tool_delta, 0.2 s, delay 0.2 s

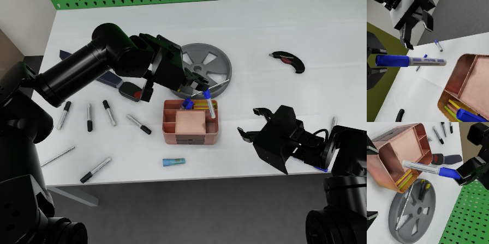R 168 679 349, -64 43 64, 66 -13 74, 74. L 35 604 435, 86 49 -14, -8 41 91, 18. Camera 857, -4 89 46, 100 4 0

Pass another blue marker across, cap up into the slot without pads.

R456565461521479453501 L512511403469517522483
